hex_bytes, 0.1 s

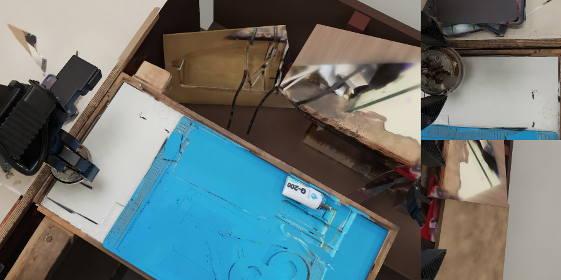R 404 772 146, 29 59 75, 93 0 -36, 108. L -241 811 195, -1 100 1, 87 2 -50, 73. Camera 878, 0 96 28, 100 0 0

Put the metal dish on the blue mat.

8008008008008008000007D48698957ED7FE808B39
